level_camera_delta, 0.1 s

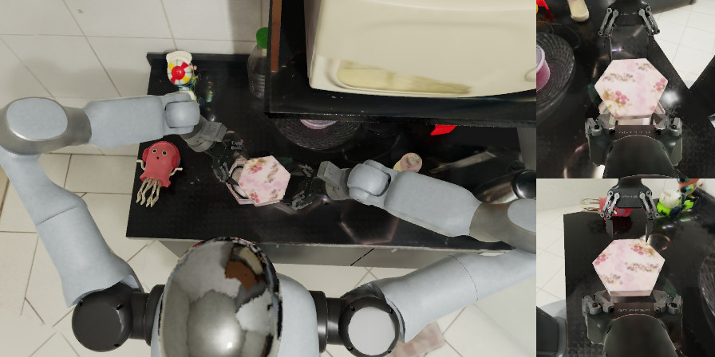R 59 1143 383, -62 75 22, 34 1 94, 85. L -62 1141 428, 51 84 -19, -36 1 -93, 82. Camera 1217, 1 94 34, 100 -1 0

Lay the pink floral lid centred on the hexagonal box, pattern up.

R490499501501501500497 L495501503499502500496
